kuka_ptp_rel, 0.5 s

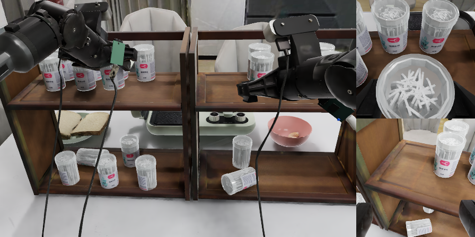R joints 32 60 -65 -21 37 22, 303 -144 356, 84 31 -44, 35 -94 1, 83. L joints -23 85 -93 12 51 -19, 411 170 350, 78 -11 -61, -11 -99 4, 49. Camera -249 -31 604, 86 8 -50, 7 -100 -3

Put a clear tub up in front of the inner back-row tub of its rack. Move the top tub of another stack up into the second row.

R: GRIP(84.1)
L: PTP_REL {A1 1.15, A2 5.78, A3 -1.64, A4 4.42, A5 -2.38, A6 -3.53}
L: GRIP(39.0)
